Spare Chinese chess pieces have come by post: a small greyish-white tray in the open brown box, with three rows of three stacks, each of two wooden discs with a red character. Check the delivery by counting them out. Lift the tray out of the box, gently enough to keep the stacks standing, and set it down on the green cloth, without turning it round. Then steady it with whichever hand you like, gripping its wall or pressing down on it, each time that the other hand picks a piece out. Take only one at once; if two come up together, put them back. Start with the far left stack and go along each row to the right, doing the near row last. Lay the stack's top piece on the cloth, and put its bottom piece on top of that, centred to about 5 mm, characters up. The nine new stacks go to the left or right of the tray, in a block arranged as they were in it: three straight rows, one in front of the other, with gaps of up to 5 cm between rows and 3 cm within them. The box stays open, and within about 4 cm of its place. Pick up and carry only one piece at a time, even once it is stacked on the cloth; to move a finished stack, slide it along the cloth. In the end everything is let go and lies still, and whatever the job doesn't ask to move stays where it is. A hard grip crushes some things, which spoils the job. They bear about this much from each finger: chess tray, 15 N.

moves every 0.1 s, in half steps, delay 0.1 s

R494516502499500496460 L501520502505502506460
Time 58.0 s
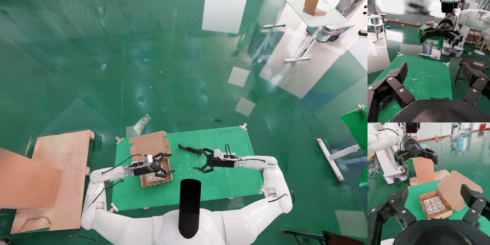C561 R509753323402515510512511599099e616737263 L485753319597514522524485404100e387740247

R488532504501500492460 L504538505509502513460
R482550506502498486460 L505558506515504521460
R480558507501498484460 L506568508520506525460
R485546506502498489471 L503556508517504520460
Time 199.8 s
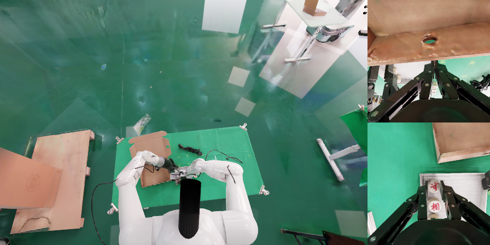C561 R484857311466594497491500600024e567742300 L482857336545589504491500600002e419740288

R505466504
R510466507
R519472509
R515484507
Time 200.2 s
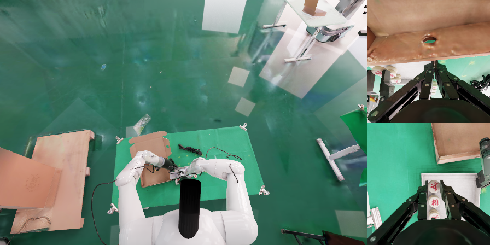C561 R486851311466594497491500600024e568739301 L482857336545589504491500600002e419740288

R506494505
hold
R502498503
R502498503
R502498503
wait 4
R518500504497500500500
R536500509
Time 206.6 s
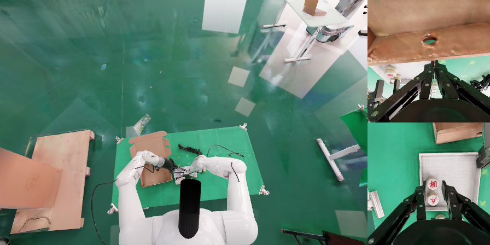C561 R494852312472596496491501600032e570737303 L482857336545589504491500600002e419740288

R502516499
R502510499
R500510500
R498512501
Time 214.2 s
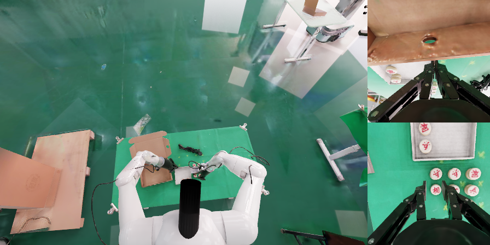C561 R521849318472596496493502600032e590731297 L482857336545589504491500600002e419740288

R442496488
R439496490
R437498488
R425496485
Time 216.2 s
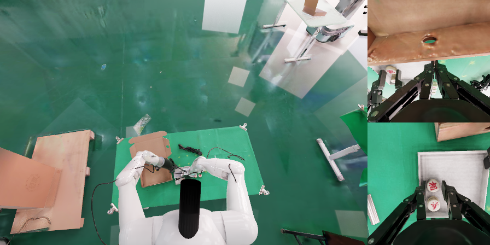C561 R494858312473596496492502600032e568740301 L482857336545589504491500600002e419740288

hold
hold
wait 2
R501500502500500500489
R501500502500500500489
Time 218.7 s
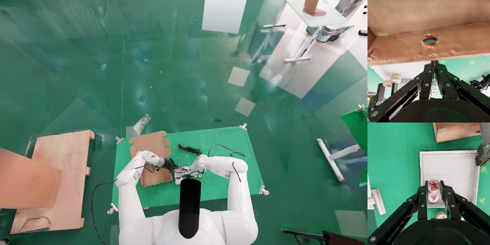C561 R496850312473596496492502600024e572735303 L482857336545589504491500600002e419740288

hold
R518500504497500500500
R536500509
R559500517
R570500518
R549500514
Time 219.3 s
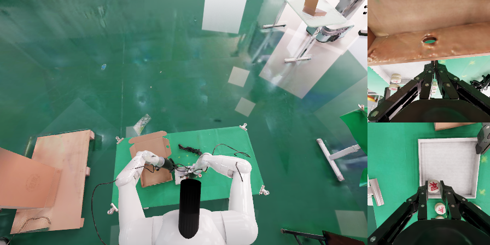C561 R504850314473596495491503600024e577734302 L482857336545589504491500600002e419740288

R549498514
R555498515
R574500521503502500500
R548500515
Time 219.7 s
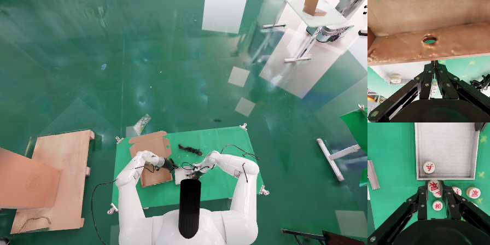C561 R517849318473596496491502600024e586732299 L482857336545589504491500600002e419740288

R540502508
R535504504
R539506506
R530512503
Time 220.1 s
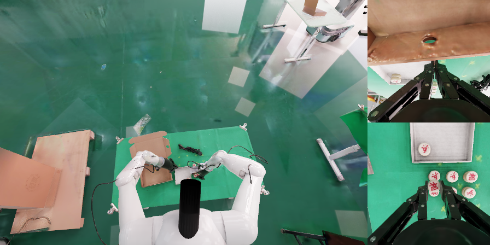C561 R524850319473596496491501600024e591731297 L482857336545589504491500600002e419740288

R522514504
R517514500
R507514500
R503516498
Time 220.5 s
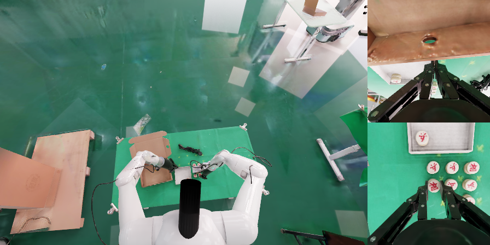C561 R528852321473596496492501600024e593731296 L482857336545589504491500600002e419740288

R500518497
R496512495
R496512495
R498516497
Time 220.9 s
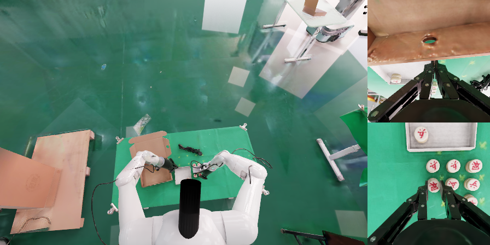C561 R529854321473596496492501600024e593732295 L482857336545589504491500600002e419740288

R496514495
R496508495
R498504497
R499504496
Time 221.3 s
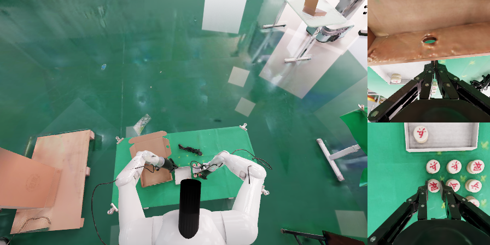C561 R528856321473596496492502600024e592733295 L482857336545589504491500600002e419740288

R498502497
R498502497
R499502496
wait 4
R500500500500500500514
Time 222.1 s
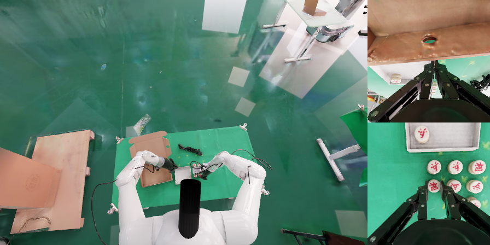C561 R528856320473596496492502600024e592733295 L482857336545589504491500600002e419740288

R501500502500500500507
hold
hold
hold
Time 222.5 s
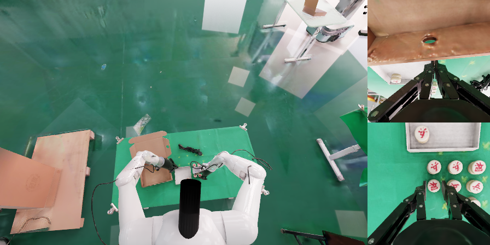C561 R528856320473596496492502600031e592733295 L482857336545589504491500600002e419740288

hold
R500492500
R500486500
R496472501
R493464500
R469468495
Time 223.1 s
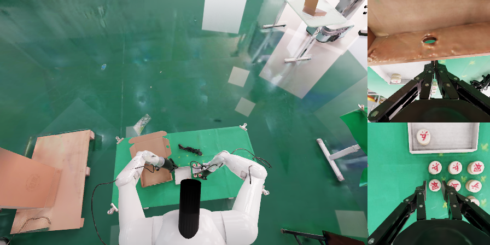C561 R527852319472596496492502600031e592732296 L482857336545589504491500600002e419740288

R450478489500500497500
R432488480498496497500
R426494479498494497500
R439498484
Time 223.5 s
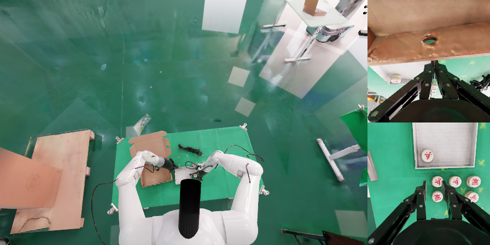C561 R518849317474596495493503600031e587731299 L482857336545589504491500600002e419740288

R449502487499498498500
R457504489500498497500
R463502490
R471508491
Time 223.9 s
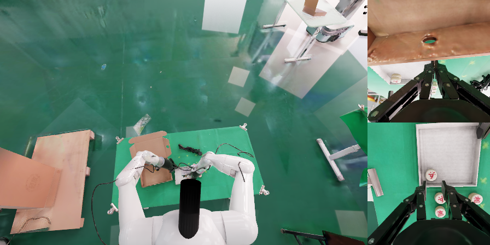C561 R507850314475597494492504600031e578733302 L482857336545589504491500600002e419740288

R480512492
R484512492502500499500
R489512495
R495514496
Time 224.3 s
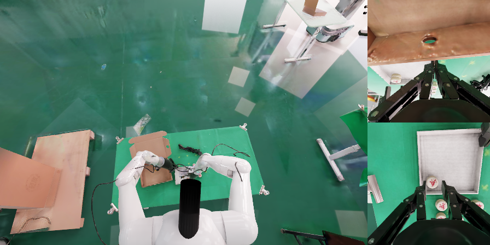C561 R505852313476597495492503600031e575735302 L482857336545589504491500600002e419740288

R498516497
R499512498
R496512498
R497514500
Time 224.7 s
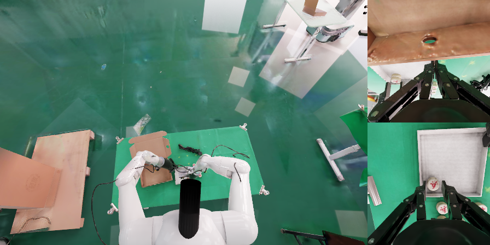C561 R505854313476597495492503600031e574736302 L482857336545589504491500600002e419740288

R498510497
R498504497
hold
hold
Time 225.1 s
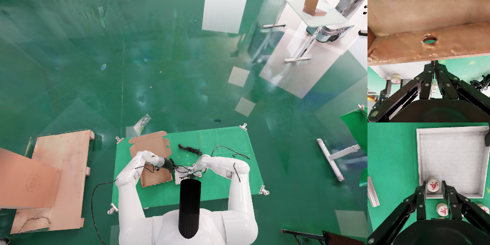C561 R504856313476597495492503600031e574737302 L482857336545589504491500600002e419740288

R497500500500500500489
R499500498500500500489
R500500500500500500493
hold
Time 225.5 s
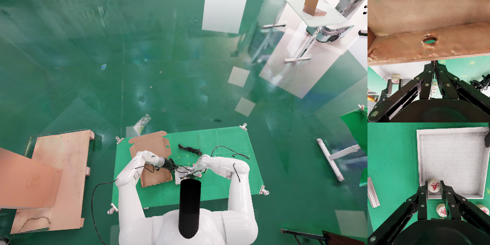C561 R504856313476597495492503600024e574737302 L482857336545589504491500600002e419740288

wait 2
R500492500
R500486500
R504472502
R509460506497500500500
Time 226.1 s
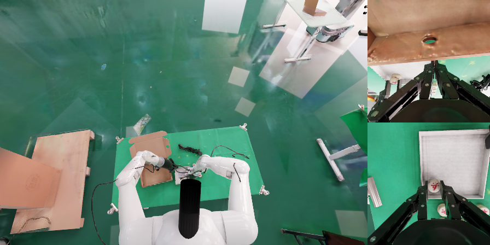C561 R504853312476597495491503600024e574736302 L482857336545589504491500600002e419740288

R507472510
R504488509
R504496505
R502496503
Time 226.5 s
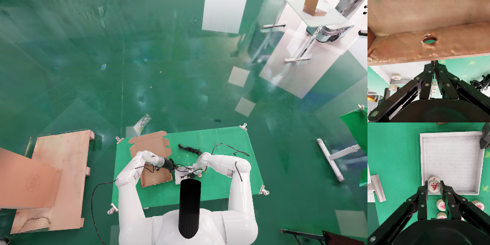C561 R505850313476597493491505600024e575734303 L482857336545589504491500600002e419740288

R502498503
R502498503
R501498504
hold
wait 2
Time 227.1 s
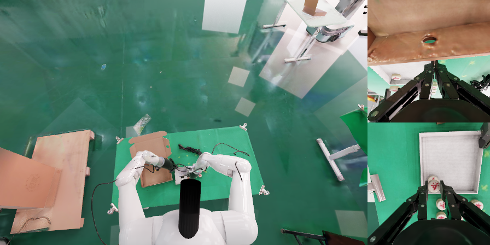C561 R505850313476597494491504600024e576733303 L482857336545589504491500600002e419740288

hold
R518500504
R535500507
R558500515
R566498516
R549498514
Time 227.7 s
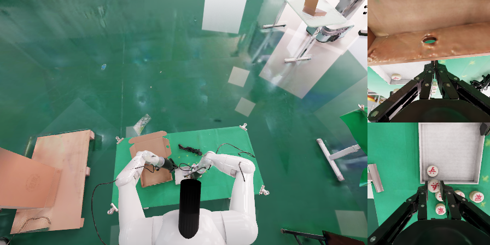C561 R513850314476597493490505599024e580732302 L482857336545589504491500600002e419740288

R549500514
R558498515
R577500521503504500500
R549500514
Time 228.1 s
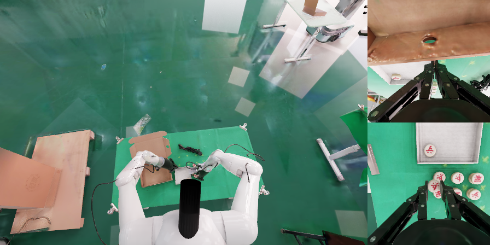C561 R524849317476597494490504599024e589730299 L482857336545589504491500600002e419740288

R546504509
R545506507
R551508510
R534516505
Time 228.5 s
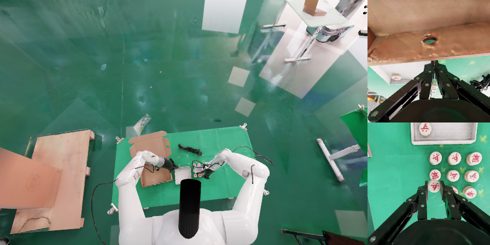C561 R535850320476597495491503600024e595729295 L482857336545589504491500600002e419740288

R522522504
R514520499
R506520498
R500520497
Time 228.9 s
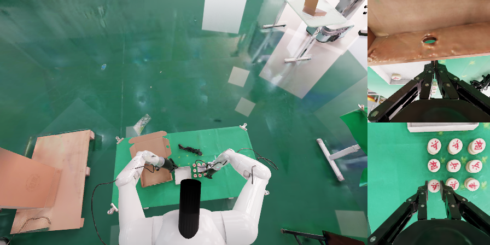C561 R539853321476597495492503600024e596730294 L482857336545589504491500600002e419740288

R498518497
R496516498
R496518498
R498518497
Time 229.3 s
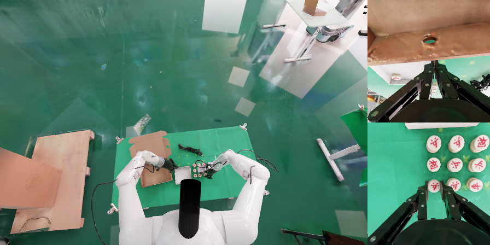C561 R539856321476597495492503600024e596732294 L482857336545589504491500600002e419740288

R498516497
R498510497
R498506497
R498504497
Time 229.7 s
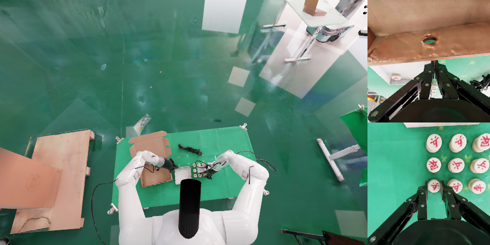C561 R539858321476597495492503600024e595733294 L482857336545589504491500600002e419740288

R498504497
R498502497
R498502497
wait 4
R500500500502498499507
R500500500502498499507
R500500500500500500505
hold
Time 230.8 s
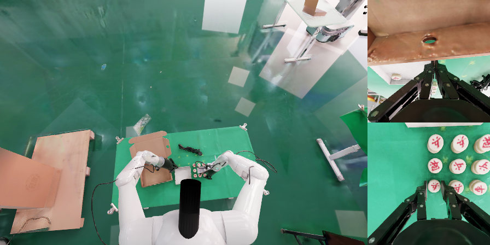C561 R538858321476597495491503600030e595733293 L482857336545589504491500600002e419740288

hold
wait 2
R501494502
R501486502
R501470502
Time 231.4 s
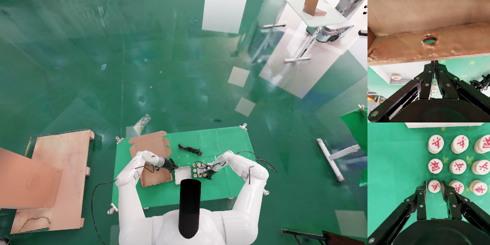C561 R538858320476597495491503600030e595732294 L482857336545589504491500600002e419740288

R502460503
R483458500
R465462496
R443478489
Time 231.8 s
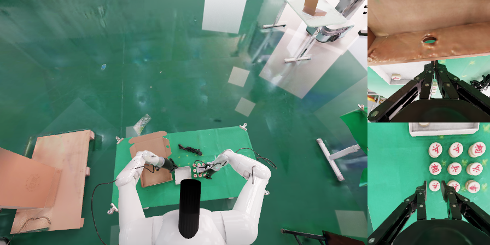C561 R536851320476597495493503600030e596730295 L482857336545589504491500600002e419740288

R433492486
R443498487
R442498488497496500500
R438500486
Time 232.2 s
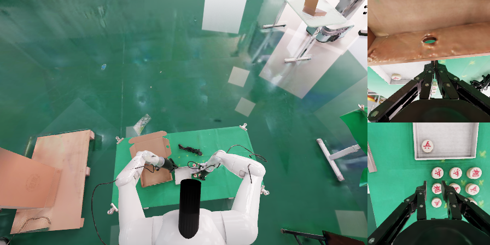C561 R523849317476597494492504600030e588730299 L482857336545589504491500600002e419740288

R424498483
R452498488
R457502489
R460506492
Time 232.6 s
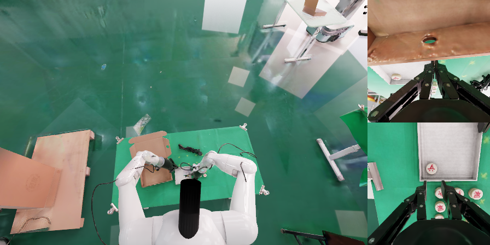C561 R511849315476597494492504600030e580732302 L482857336545589504491500600002e419740288

R456506490
R473516490
R485524493502500499500
R491522494
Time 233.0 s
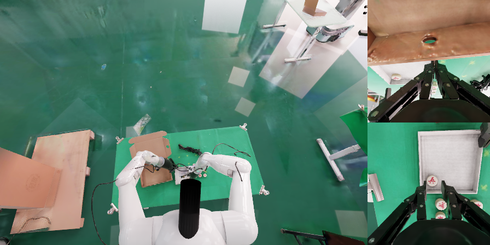C561 R505852314476597495492504600030e575734303 L482857336545589504491500600002e419740288

R495518496
R499516498
R502518499
R500512497
